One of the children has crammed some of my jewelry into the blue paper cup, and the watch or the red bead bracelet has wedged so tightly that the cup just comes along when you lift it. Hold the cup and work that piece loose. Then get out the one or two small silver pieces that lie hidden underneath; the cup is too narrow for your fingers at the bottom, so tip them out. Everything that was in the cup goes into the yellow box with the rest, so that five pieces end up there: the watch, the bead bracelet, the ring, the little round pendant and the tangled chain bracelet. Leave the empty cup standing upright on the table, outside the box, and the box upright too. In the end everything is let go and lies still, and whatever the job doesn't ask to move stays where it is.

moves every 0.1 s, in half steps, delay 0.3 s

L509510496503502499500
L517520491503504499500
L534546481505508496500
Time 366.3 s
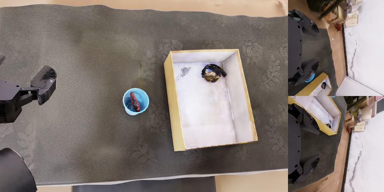C572 R657674311464558573591503542083e634627193 L465640305518558579598497480083e482631189

L547560474507512495500
L563586463508514491500e539458402
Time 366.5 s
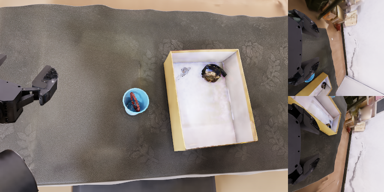C572 R657674311464558573591503542083e634627193 L466641304520556580597497478083e485630186

L572594461510516492500e509446398
L577602452510518492500
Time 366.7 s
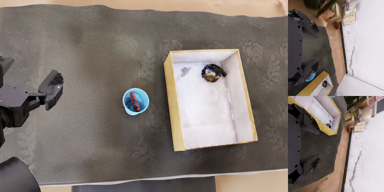C572 R657674311464558573591503542083e634627193 L471646303524553581596498473083e490628180

L580602454510520492500
L581600457511518490500e485474466
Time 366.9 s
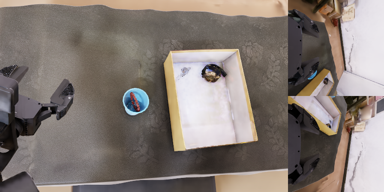C572 R657674311464558573591503542083e634627193 L478654300530548583595497468083e493624171

L581596461512520491500e466484483
L583598461512522491500
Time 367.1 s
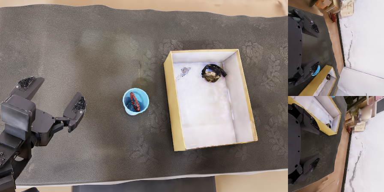C572 R657674311464558573591503542083e634627193 L485663296537544582592497461083e493621166

L585596466514522492500
L587592474517524491500e465528547
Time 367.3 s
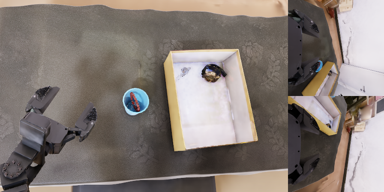C572 R657674311464558573591503542083e634627193 L493672293543538582589496455083e491619164

L586588481517526491500e455538569
L578576490514524492500
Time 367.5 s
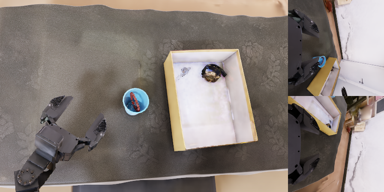C572 R657674311464558573591503542083e634627193 L501681289550532580585497448083e489621166

L573564501514520492500
L552540510510512494500e484530574
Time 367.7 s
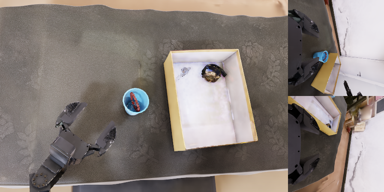C572 R657674311464558573591503542083e634627193 L509690287558526577580498440083e486624172

L537526512504506498500e476516553
L518512506
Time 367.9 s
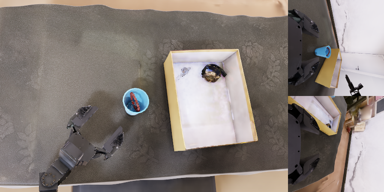C572 R657674311464558573591503542083e634627193 L517696286564520574576499434083e485628180

L509504501
hold
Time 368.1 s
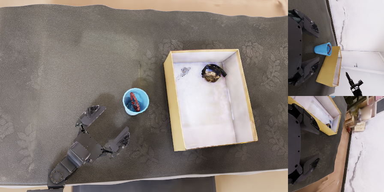C572 R657674311464558573591503542083e634627193 L520699287566518573574500433083e484630185

hold
hold
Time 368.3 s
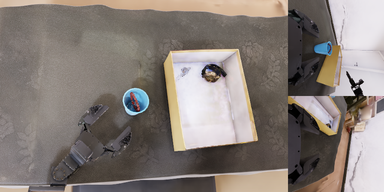C572 R657674311464558573591503542083e634627193 L521700287567518572574499432083e482630187

L506504506
L512510512
L528518523e499512541
Re524486486 L540522535503500499500e500514556
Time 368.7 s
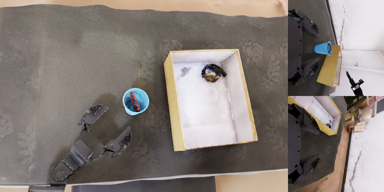C572 R657674311464558573591503542083e634627193 L521700288566518572574499433083e483630187

Re530482485 L547518539
R501506494 L546514543
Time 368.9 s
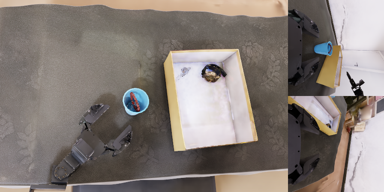C572 R657674311464558573591503542083e635627192 L523702290566518573574499433083e483631190

R497502498 L541508538
L532506533e501506542
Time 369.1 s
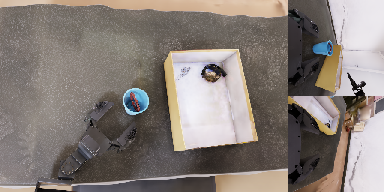C572 R658673312464558574591502542083e637626192 L527704293566518573574500433083e484633195

Re525484489 L520504521e491502532
Re528484488 L515502511
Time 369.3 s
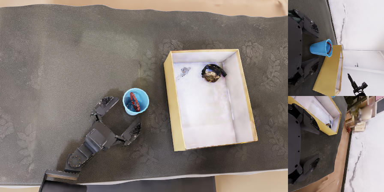C572 R657674311464558573591503542083e637626191 L532705297566517573574500433083e485634200

R499504497 L507502504500502500469
L503502502500502500469
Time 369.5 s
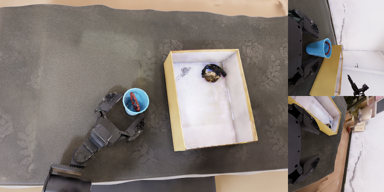C572 R657673312464557574591503542083e639625190 L534706300566517573574500433083e485634203

L502500501500500500472
L503500502500500500483e484498507
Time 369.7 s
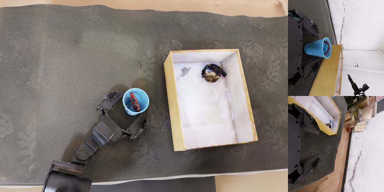C572 R657674311464558573591503542083e640624190 L534706300566517573574500432080e485634204

R488498500e516488489 L503492502502500501489e477496503
R472496500e511488485 L505486503503504502489
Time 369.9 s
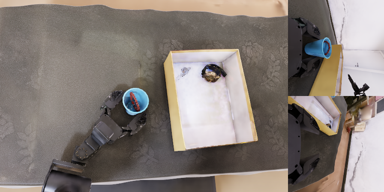C572 R657674311464558573591503542083e640624190 L534706301567517572574500432063e484634205

R438494499496500502496 L504470516510506506489
R414490501495502504500 L504460525518510513490
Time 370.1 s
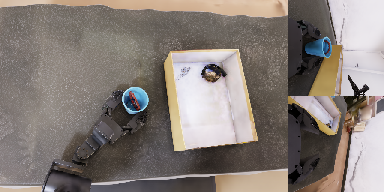C572 R657674312464557574591503542083e641623189 L534706301567517573574501432063e483634205

R387482503495502504494 L505446547531516523490
R373480502496504502495 L508440565537518528490
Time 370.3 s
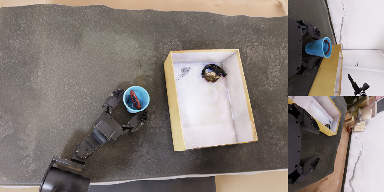C572 R652673311465558573591504541083e640623188 L535703302568516572572504431063e481633205

R361478504495502504494e477504489 L511436588544520532490
R359478503494502506500e485504498 L512440598545524533490
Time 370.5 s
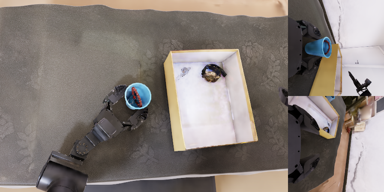C572 R642672312465560572592506539080e637624186 L535699305571515569567516428063e478633207

R362480502495502504494 L512446602545524531490
R359480503496502507500 L508448605543520530490
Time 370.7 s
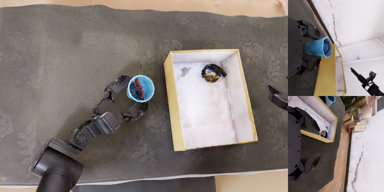C572 R629671312466560572593508537077e634625185 L537693313574514566559534427063e476632214

R361478507496502507494 L509460587534516525490
R363478508494502506495e463522536 L511466569527514518490
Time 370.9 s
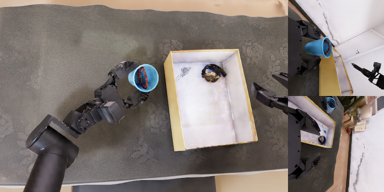C572 R613669312467562571593510535073e629627186 L538687325579513560545555430063e476630229

R360480509493502508493e459522543 L506482538515508511490
R361480507494502506495 L503488523506504506490
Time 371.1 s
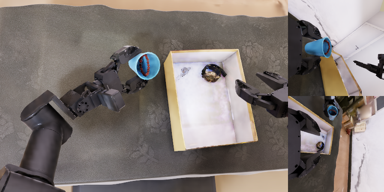C572 R603668312467563571594512533071e626628188 L539684331580512558538565434063e476627237

R359482508493504508492 L501498505
R359484510490506508493
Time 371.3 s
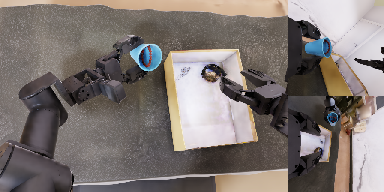C572 R590667313467564569594514531068e620631192 L539682336582512556533570437063e477624244

R362490514489506510485
R373498516489508507488
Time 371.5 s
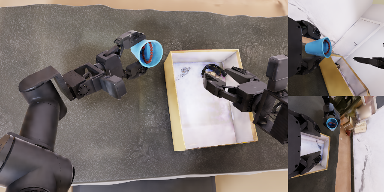C572 R577665314467565569594517529064e614633196 L539682337582513556532571437063e477623246

R391506520487508506491
R406512519487508506500
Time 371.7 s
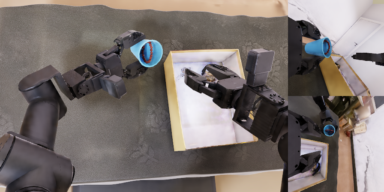C572 R563664315467566567594522525059e610634202 L539682337582513556532571437063e477623246

R438512519491506504500
R453512512494502503500
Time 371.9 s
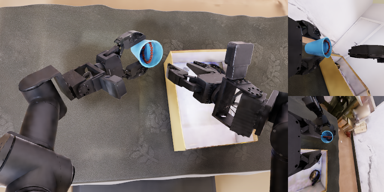C572 R551664316467569565594526521051e609635210 L540682336582513555531571436063e478623246

R482508508
R492504502
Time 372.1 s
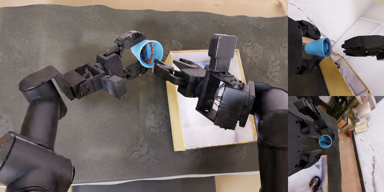C572 R544665318467570563594528518050e608635215 L540682336582513555531571437063e478623246

hold
hold
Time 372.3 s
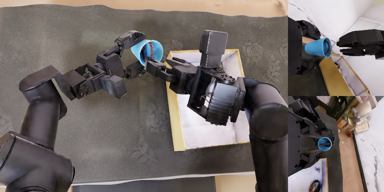C572 R541666319467571563594529517050e607635217 L540682336582513555532571437063e478623246

hold
R499506506501500498474
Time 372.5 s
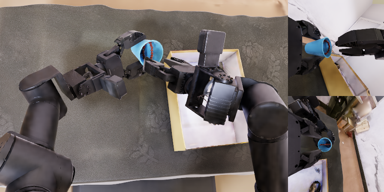C572 R541666319467571563594529517050e607635217 L540682336582513555532571437063e478623246

R497512512501498498474
R492522521502496497479e533498538
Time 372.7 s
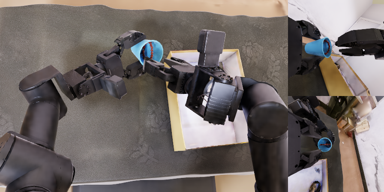C572 R541666319467571563594529517050e607635218 L540682336582513555532571437063e478623246

R491528532503494495491e541496549
R490530529501494494500
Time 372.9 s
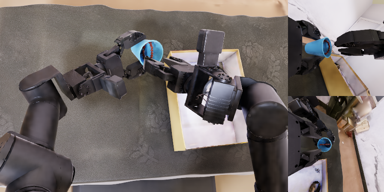C572 R541667320467571563594529517033e608635219 L540682336582513555532571437063e478623246

R489524523
R492516514e523494528
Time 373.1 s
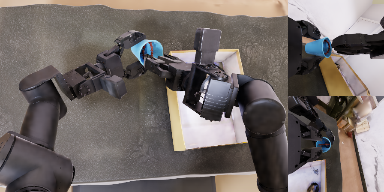C572 R540670323467571563594527519025e611635223 L540682336582513555532571437063e478623246

R496510507e531494525
R501506505501500498475
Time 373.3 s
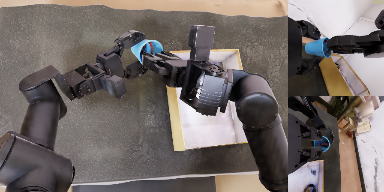C572 R539672326467571562594526520025e613634226 L540682336582513555532571437063e478623246

R499502502501500498475
R500502500500500500482e525494517
